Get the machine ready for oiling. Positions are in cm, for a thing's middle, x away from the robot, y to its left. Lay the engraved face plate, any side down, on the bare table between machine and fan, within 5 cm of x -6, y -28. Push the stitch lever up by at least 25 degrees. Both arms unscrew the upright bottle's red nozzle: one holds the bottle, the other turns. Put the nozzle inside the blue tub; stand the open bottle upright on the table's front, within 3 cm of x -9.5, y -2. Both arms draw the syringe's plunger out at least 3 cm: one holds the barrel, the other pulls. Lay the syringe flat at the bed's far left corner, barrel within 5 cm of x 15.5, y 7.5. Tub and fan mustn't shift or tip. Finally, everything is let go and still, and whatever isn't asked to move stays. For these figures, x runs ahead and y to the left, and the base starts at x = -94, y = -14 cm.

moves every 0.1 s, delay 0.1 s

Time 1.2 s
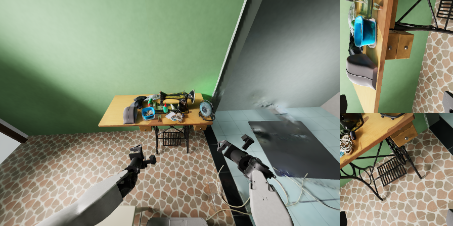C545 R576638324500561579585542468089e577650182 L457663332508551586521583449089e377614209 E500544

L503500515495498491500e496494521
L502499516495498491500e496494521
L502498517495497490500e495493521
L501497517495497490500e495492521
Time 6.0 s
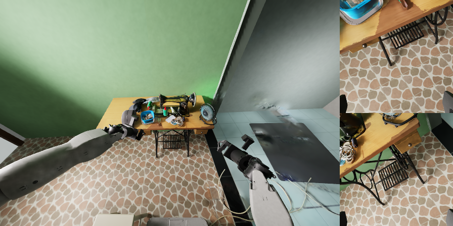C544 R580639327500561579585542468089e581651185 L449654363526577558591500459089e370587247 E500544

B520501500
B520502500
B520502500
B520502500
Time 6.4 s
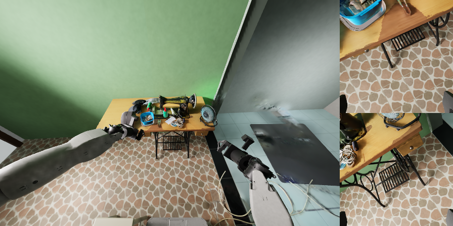C545 R579639326500561579585542468089e581651185 L449655362526577558591500459089e371588246 E500544

B520502500
B520502500
B520501500
B520501500
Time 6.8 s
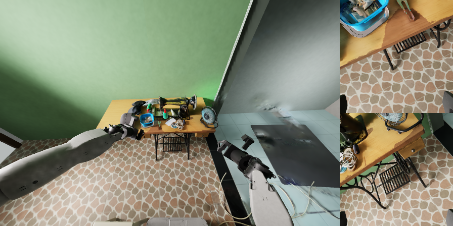C544 R577638327500561579585542468089e578650185 L447654363526577558591500459089e368587248 E500544

B520501500
B520502500
B520502500
B520502500
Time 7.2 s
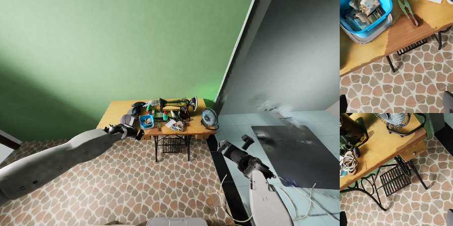C545 R577639327499561579585542469089e580651186 L446655362525577559592500460089e369588245 E500544

B520502500
B520501500
B520501500
B520501500
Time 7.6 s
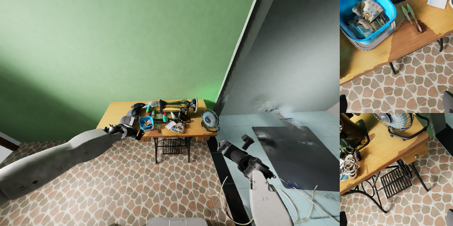C544 R578635329501561579585542467089e578647187 L448651366527577558591500458089e368584251 E500544

B520502500
B520502500
B520502500
B520502500
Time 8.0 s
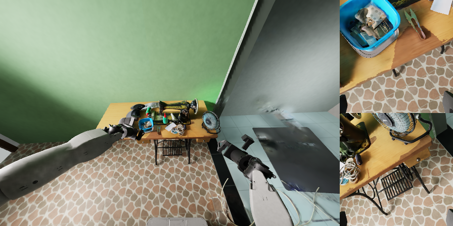C545 R577639325501561579585542467089e577651183 L446655362526577558591500458089e367588247 E500544

B520501500
B520501500
B520501500
B520502500
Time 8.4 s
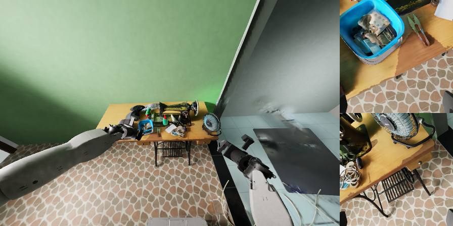C545 R572640325499561579585542469089e574653184 L441656361526577558592500460089e363589244 E500544

B520502500
B520502500
B520502500
B520501500
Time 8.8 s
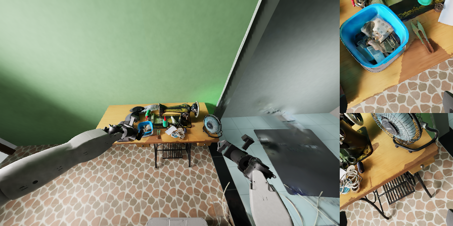C545 R580640324500561579585542468089e582652182 L449655359526577558591500460089e371588243 E500544

B520501500
B520501500
B520502500
B520502500
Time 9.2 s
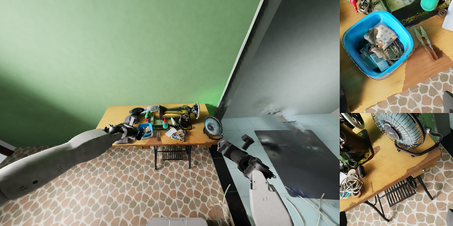C545 R572638322500561579585542468089e573650181 L442654359526577558591500459089e363587243 E500544

B520502500
B520502500
B520501500
B520501500
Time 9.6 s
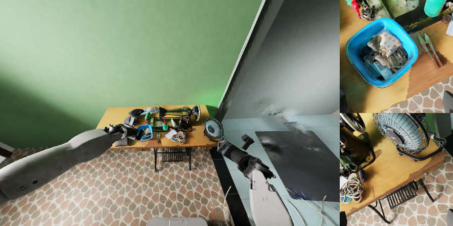C545 R576638326500561579585542468089e577650185 L446654362526577558591500459089e367587247 E500544

B520501500
B520502500
B520502500
B521502500
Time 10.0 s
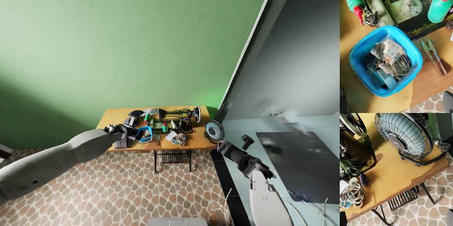C545 R578636329500561579585542468089e579648187 L447652365526577558591500459089e369585249 E500544

B521502500
B521501500
B520501500
B520501500
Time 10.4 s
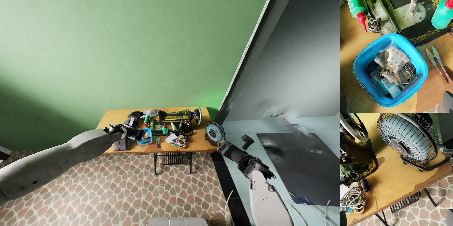C544 R582637326500561579585542468089e582650185 L451653363526577558591500459089e372586247 E500544

B520502500
B520502500
B520502500
B520502500
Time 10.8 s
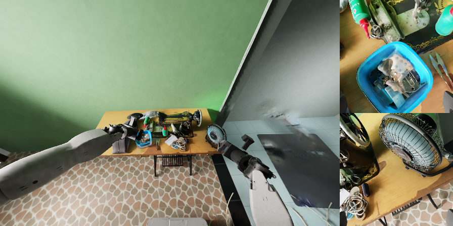C545 R579640326500561579585542469089e581652184 L448656361526577558591500460089e371589245 E500544

B520501500
B520501500
B520501500
B520502500
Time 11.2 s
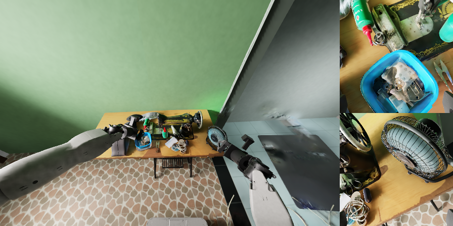C545 R575639326501561579585542467089e575651184 L445655363526577558591500458089e366588248 E500544

B520502500
B520502500
B520502500
B520501500
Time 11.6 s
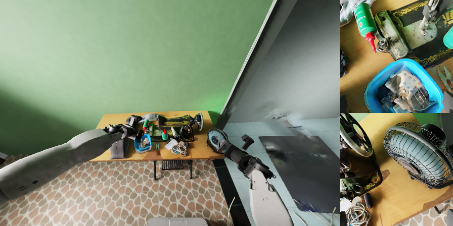C544 R576638327500561579585542468089e577650186 L445654363526577558591500459089e367587247 E500544

B520501500
B520501500
B520502500
B520502500
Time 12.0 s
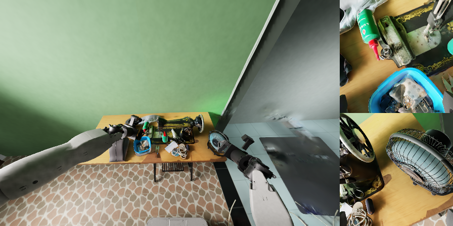C545 R576637322499561579585542469089e578649181 L445653358526577558592500460089e367586241 E500544

B520502500
B520502500
B520501500
B515501500
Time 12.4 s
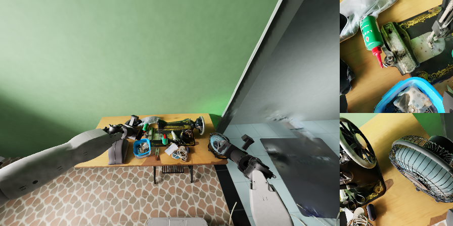C545 R575645325499561579585542469089e577657183 L444661360526577558592500460089e366594243 E500544

B510501500
B506501500
hold
hold
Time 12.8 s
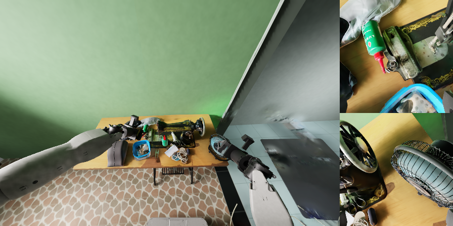C545 R577637326500561579585542468089e578649184 L446653362526577558591500459089e368586246 E500544

hold
hold
R489509503503501505460 L504506506497495500460
R477519506506501510460 L508513513495491501460
R476523504505501510470 L513513513495492500469
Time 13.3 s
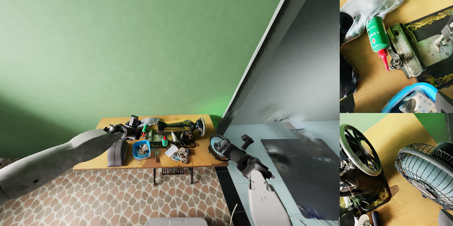C545 R573638328496556583582549471055e578649182 L444656363519580557594501467055e370588248 E500544

R478527501504501510491e497495484 L518512514495493499490
R476524504506502511500e495496486 L515513515495491500500
R480522504504501509500 L509511515496492501500
R478524503504501509500 L515512514495493500500e518510522
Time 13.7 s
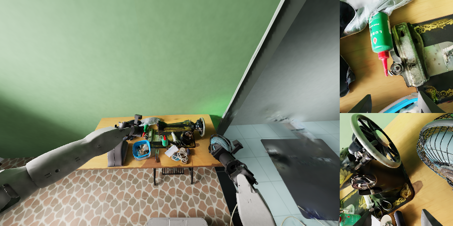C545 R563648329490549586574562474044e575647177 L449661369512584554598500478043e377595255 E500544

R476523506506502512500 L515513515494491500500e520509525
R479522504505502510500 L511508518496492501500
R477525504504501510500 L515508518496492500500
R475523507506501511500 L514513517495490500500
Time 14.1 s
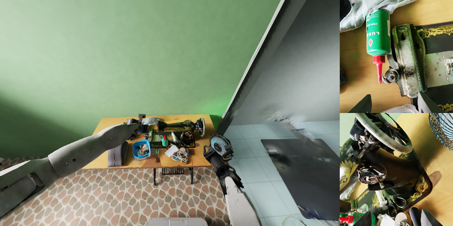C545 R554654332485539591564574479044e570647175 L453666374505588548599500490043e384599263 E500544

R481520506504501509500 L512512514496492500500
R481520510503501508500e496502507 L516513514495492499500e521502525
R480516516505501509500e498505513 L516516518494489500500e526500530
R482518523504501508500 L508513521497492501500
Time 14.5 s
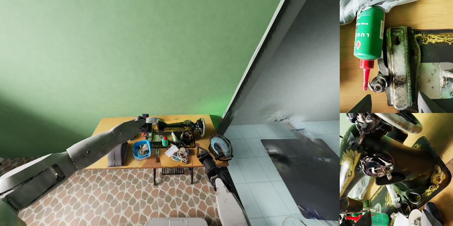C545 R546663335481531593553583483044e566647177 L456674378497592539600501504043e392603270 E500544

R484514524503500506500 L509508516
R489506518503500504500 L507507505
R490503515503500503500e505504515 L498507503e500492506
R491504513502500503500e508504515 L498508502e498490507
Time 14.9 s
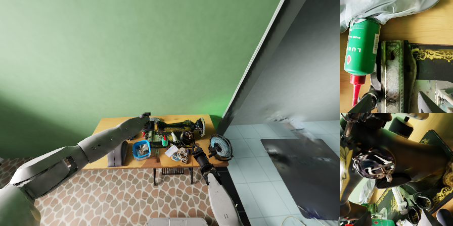C545 R540667343479526594547587487044e565649184 L459677381497592539600501506043e397602276 E500544

R492508512501499502500 L499505502
R496504512502500502500 L498497507
R498502509 L500497506
R499501505e507502506 L501503503
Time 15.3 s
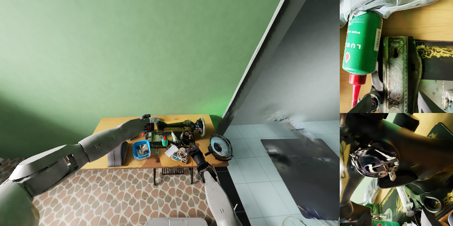C545 R537669346478524594545588488044e567650187 L458678383497592540600501506043e396601277 E500544

R499499502e509501504 L501506503e501494506
R501499502 L501507503e501493507
R502500501 L502504504
L502500506
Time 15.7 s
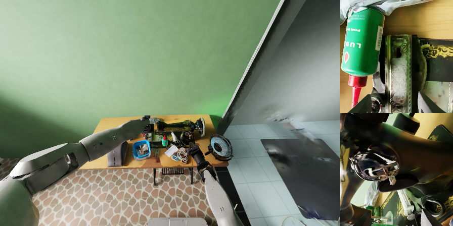C545 R538669347478523595545589489044e568650188 L457681383496592539600501506043e397600278 E500544

L502502504
L502503502
L501502501
Re506500501 L502501501e500496503
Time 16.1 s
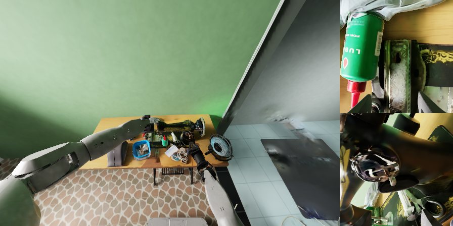C545 R538669347478523595545589489044e568651188 L458681384497592540600501507043e397599279 E500544

Re506500501 Le500496503
L501498502
L501498502
hold
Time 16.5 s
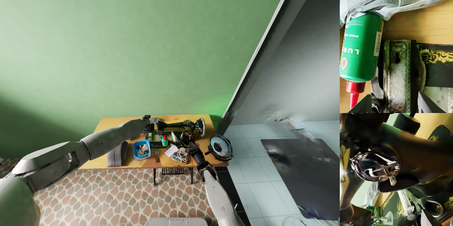C545 R538669347478523595545589489044e570651188 L458681384497592540600501506043e397599279 E500544

hold
hold
R497502511 L501507502
R494503522 L502514504500501500500
R492502530 L503518504
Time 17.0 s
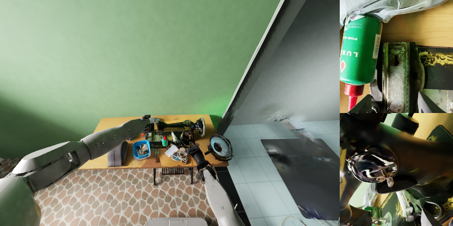C545 R538671350478524595545588488044e569651192 L458683385497591540600500506043e398599280 E500544

R489499532501501501500 L505518503500502501500
R489499531 L504517504
R489502529e497503531 L503519503
R493492518e503502519 L501517503
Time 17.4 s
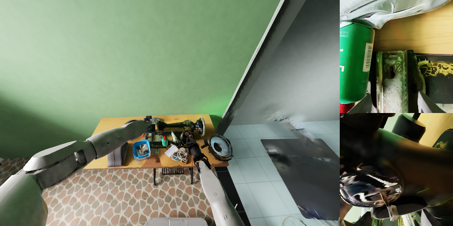C545 R534672362479523595544589488044e566653202 L459689388498591541600501505043e402601282 E500544

R498483507 L501515502
R501477501 L501512502
R501481498 L501511502e506500505
R500479498 L501510501e505499504
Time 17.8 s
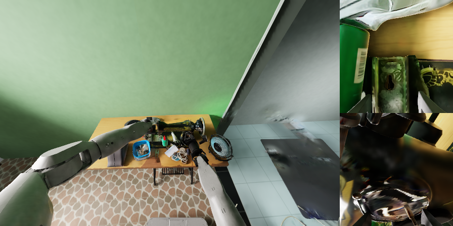C545 R532665364480524595544589487045e567653206 L459694389497591541600501505043e405603283 E500544

R499477499 L501507501
R500500500500500500500 L500500500 B500500500
R500500500 L500500500
L503498499
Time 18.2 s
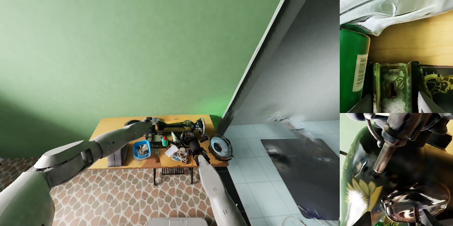C545 R533663363479524595545589487045e567653205 L460694390498591541600500504043e405603283 E500544

R500496499
R499497500
hold
hold
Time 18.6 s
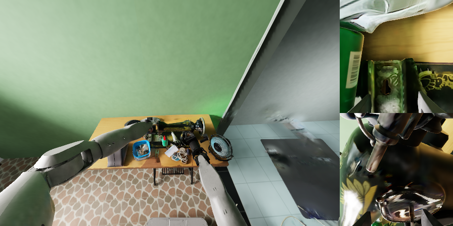C545 R533662363480524595545589487045e567653205 L460694390498591541600501504043e405603283 E500544

R499496499 L498502499
R499494499501500500500 L497502498
R499492499502499500500 L497503498
R498493499 L497503499
R498493499 L498503499
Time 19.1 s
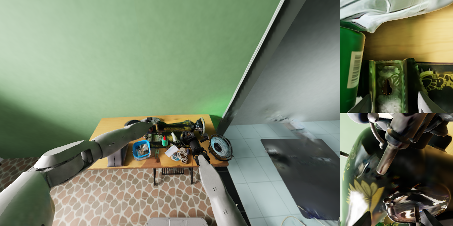C545 R533660363480523595544589488045e567653205 L459694390498591541600501504043e405603283 E500544

R499495500e508500501 L499504499
R502499485e512499487 L499503499500500500460
R507503471 L500502499500500500460
R506504473 L500501499500500500471
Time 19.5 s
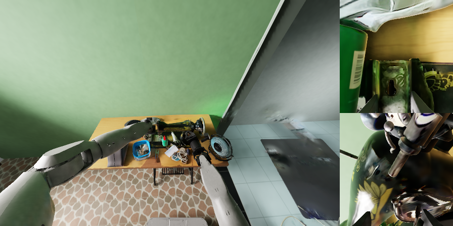C545 R534658358479522595544589490045e570653201 L459694390498591541600501505028e405603283 E500544

R504500474 L500501499500500500473
R506489475 L500501499500500500473
R506477473 L500501499500500500473
R506481472
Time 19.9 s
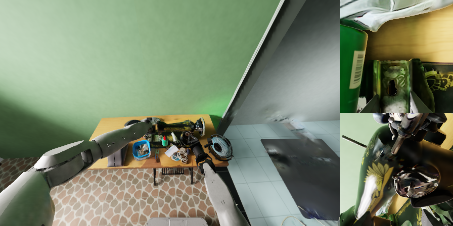C545 R536652350479521596544589490045e572651193 L459694390498591541600501505028e405603283 E500544

R503495481 L505496504500504500490
R501502491 L510491509500507500490
R500504498 L511486514500509493490
L510484516501509487490
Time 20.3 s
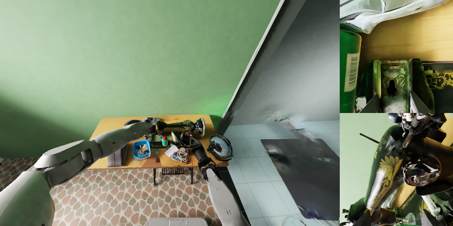C545 R536651345479522595544589489045e573650188 L461694391506592540600495495028e405601284 E500544

L503472514501505491490
L500461510501502497490
L494454509502501502490
L492454509503501503490
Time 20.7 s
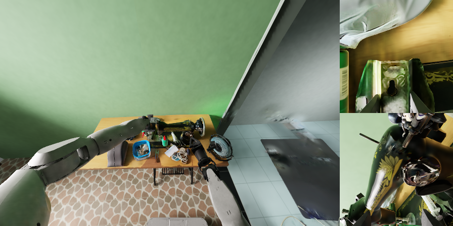C545 R537651345479522595544589489045e573650188 L463684393512591539599491491028e402597284 E500544

L490462506502501504490e487477504
L494478504e492482504
L495479505501500502490
L496477505502500502490
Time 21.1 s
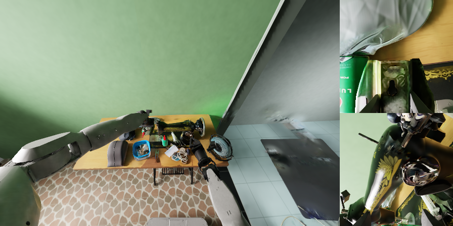C545 R537652345479522595544589489045e573650188 L460675394508591541599496490028e398591285 E500544

L497479503501501502490
L495480505
L496482505501500502490
L497484504e495485504
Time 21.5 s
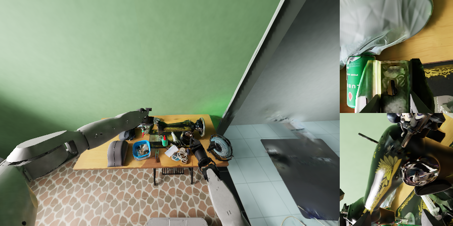C545 R537652345479522595544589489045e573650188 L458670393506591540599499489028e397588286 E500544

L498486503501500501490e495484505
L497482506
L497481507503500501490
L497486506
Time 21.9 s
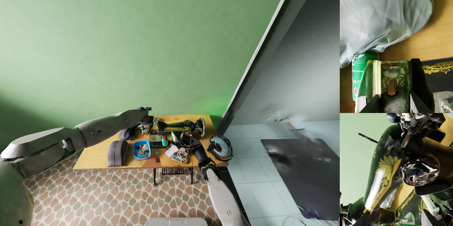C545 R537652345479522595544589489045e573650188 L458668393505591541599500488028e396586286 E500544

L499491504
L499494504
L499494503
L499494504
L499494504
L499494503
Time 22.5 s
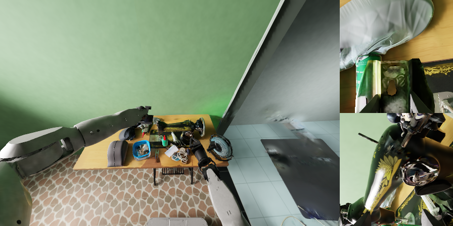C545 R537652345479522595544589489045e573650188 L458666393504591541599501488028e395585286 E500544

L499496502
L499498501
hold
hold
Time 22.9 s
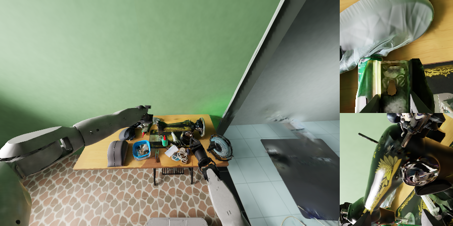C545 R537652345479522595544589489045e574650187 L458665394504591542599501488028e394584285 E500544

hold
R501500495501499498523 L500499485500503500490
R502501490501498496523 L499498470501505500490
R503502487501497494513 L497499461500505499490
R502502490500498496500 L493502475
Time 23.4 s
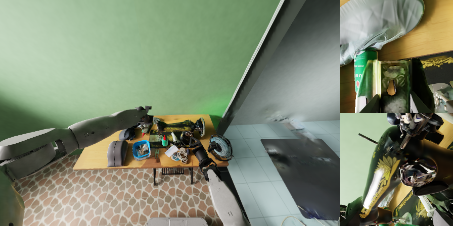C545 R538652343479522595548587490067e576650186 L459662386508590543598500483028e390583282 E500544

R501502490501498496500 L494503474500503500490
R500500488501498496500 L497502467501505501490
R501501485501497495500 L503500457500507499490
R502502490501498496500 L497502473499503499490
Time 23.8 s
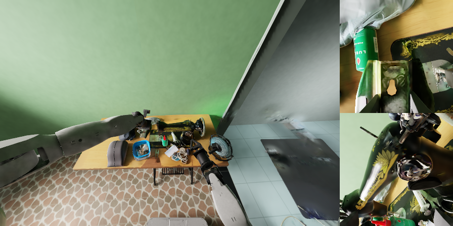C545 R539652339477523595553584492067e580649183 L458662375510589544597501477028e383581275 E500544

R502502490501498496500 L496503475500503500490
R501500488501497495500 L499502469501504500490
R501500486501497494500 L506500459500506499490
R502502485501497494500 L505502458499506499490
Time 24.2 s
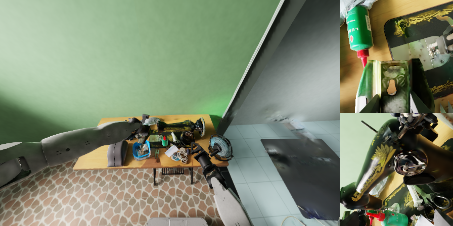C545 R540653334476524594560580495067e585647180 L459661362513589544596501470028e376580267 E500544

R502502485501497495500 L504504460500506500490
R501501485501497495500 L505504461500507500490e488504477
R500501490501498496500 L505504473499505500490e493506484
R500501489501497496500 L509507472498504500490
